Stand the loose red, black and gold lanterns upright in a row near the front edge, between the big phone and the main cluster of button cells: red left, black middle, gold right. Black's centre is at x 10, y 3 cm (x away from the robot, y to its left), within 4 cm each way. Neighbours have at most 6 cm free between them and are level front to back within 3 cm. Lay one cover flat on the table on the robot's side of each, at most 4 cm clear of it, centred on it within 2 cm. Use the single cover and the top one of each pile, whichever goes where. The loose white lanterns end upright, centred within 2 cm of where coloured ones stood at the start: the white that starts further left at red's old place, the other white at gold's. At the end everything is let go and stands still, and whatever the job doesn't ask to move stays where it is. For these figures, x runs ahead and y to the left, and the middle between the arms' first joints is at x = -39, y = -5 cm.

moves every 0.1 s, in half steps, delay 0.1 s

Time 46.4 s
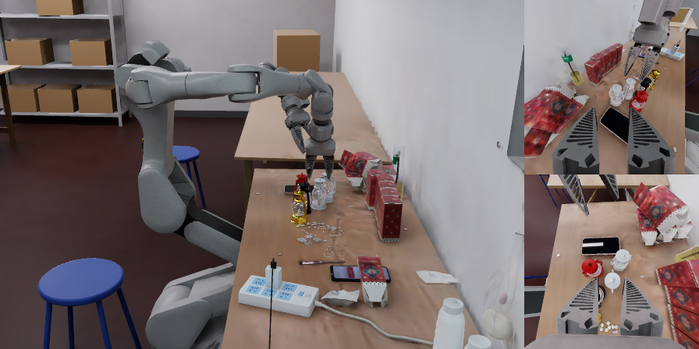C520 R553667710503593537600500493059e489577626 L553657757536570438413500450075e441597829

R489432412490436487500
R488454410490428485500e481478456
R487476409489424486496
R485488410487424487500
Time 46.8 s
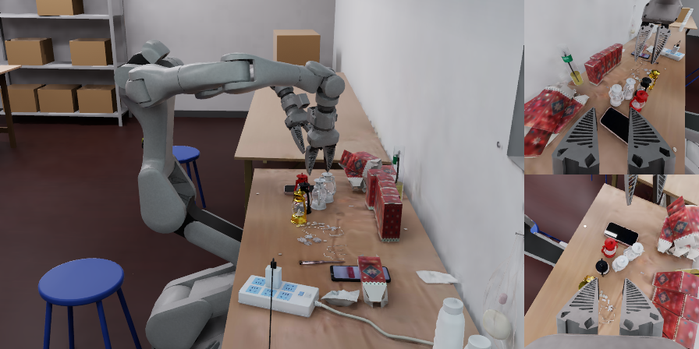C520 R550656692496596528592492540058e486570618 L553657757536570438413500450075e441597829

R484496411487422487500
R482496412487422487500
R481502411487424487500e492488486
R482502412487424487500e493484488
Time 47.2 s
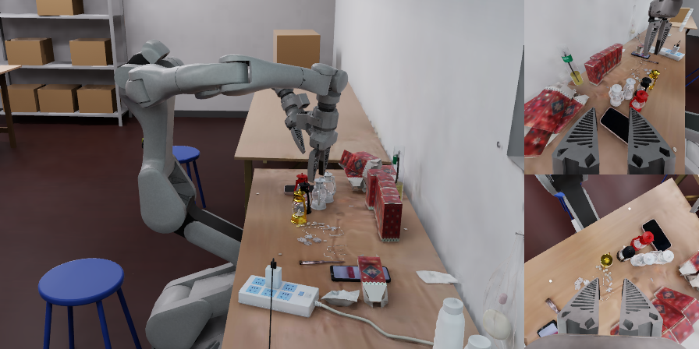C520 R546656674493599515555491583055e484570614 L553657757536570438413500450075e441597829

R487514416489424486495
R486536414487422487495
R481574431490438490500
R483600455495454494500e492544483
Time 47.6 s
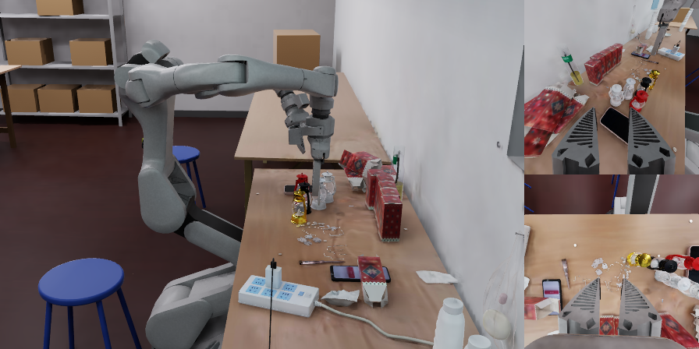C520 R545662655498600502503498600051e482571612 L553657757536570438413500450075e441597829

R484598477497476500500e497542492
R487582493500490503500
R494562499
R497546505
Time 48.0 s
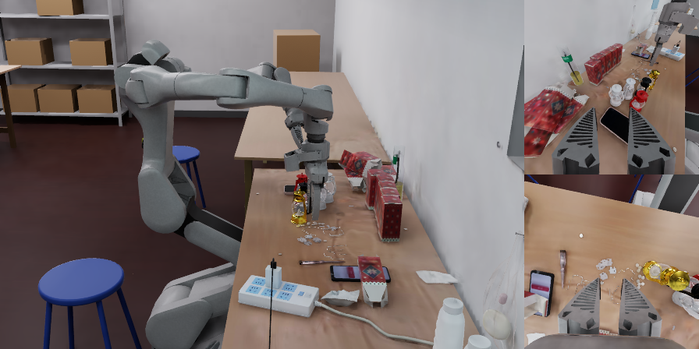C520 R543680650500600499487500599051e482579610 L553657757536570438413500450075e441597829

R499528506
R502514506
R507504505
R507500505
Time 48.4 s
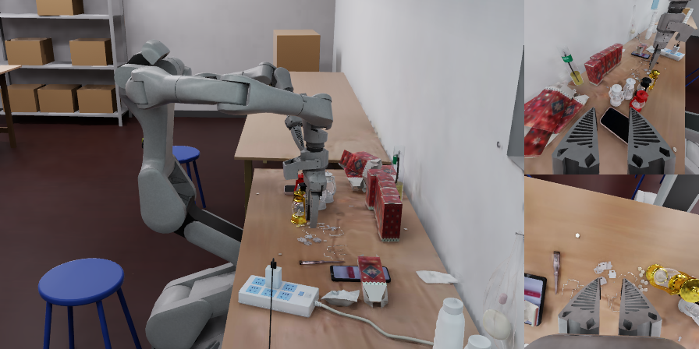C520 R541685650499600500486500599051e482583610 L553657757536570438413500450075e441597829

R507498505
R507498505
R507498505
R507498505
R504498502
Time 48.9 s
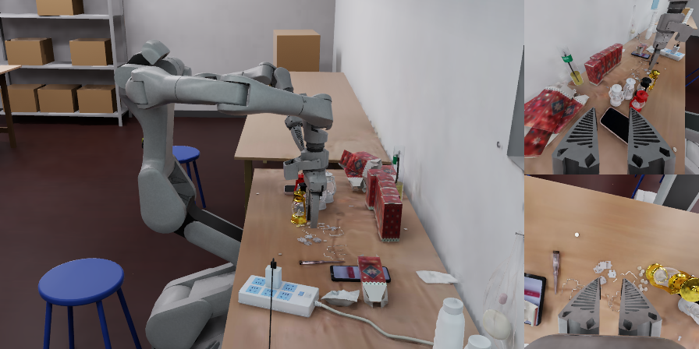C520 R542685650499600500486500599051e482583610 L553657757536570438413500450075e441597829

hold
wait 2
R492518499500496500495
R483538498500492500495
R480544498500492500490
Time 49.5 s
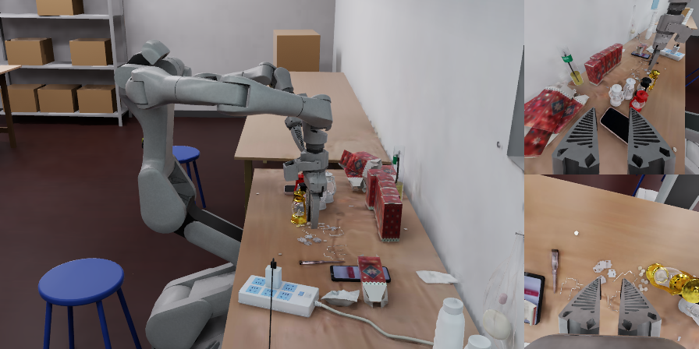C520 R542687650500600500484500599047e481584610 L553657757536570438413500450075e441597829

R483540498500496500490
R490532500501498502490
R496524501501500502490
R497518500500500500493
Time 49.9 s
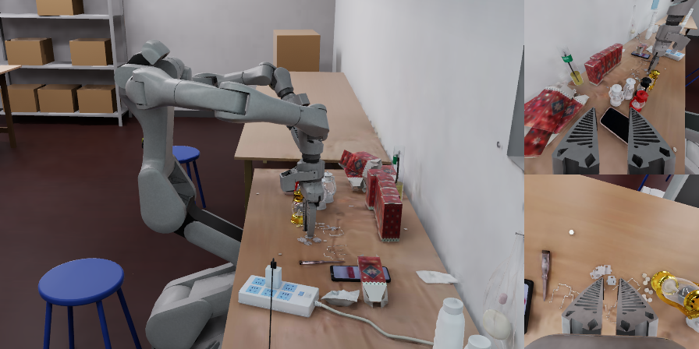C520 R540695650500600500482500598032e480588609 L553657757536570438413500450075e441597829

R496514501
R497510502
R499508498
R500504500e504492505
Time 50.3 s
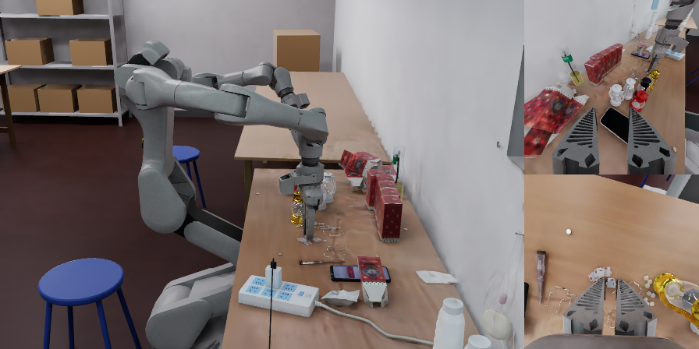C520 R539697650500600500481500598027e480589609 L553657757536570438413500450075e441597829

Re504490505
hold
hold
hold
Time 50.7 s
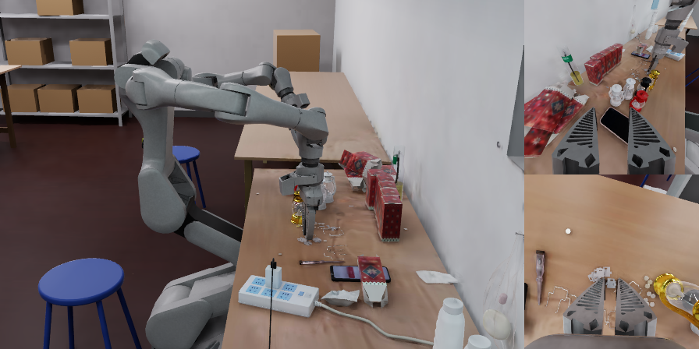C520 R539697650500600500481500598027e480588609 L553657757536570438413500450075e441597829

R500502500498500501495
R500502500498500501495
R500500500
R500500500500500500500
R496500501
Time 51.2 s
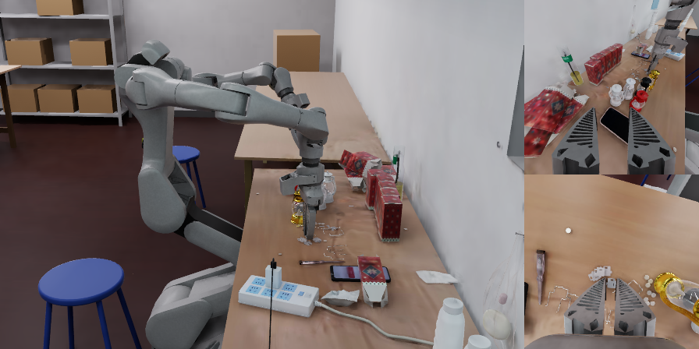C520 R540697650500600500481500598023e480588609 L553657757536570438413500450075e441597829

R496500498
hold
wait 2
R500500500500500500495
R500500500500500500495
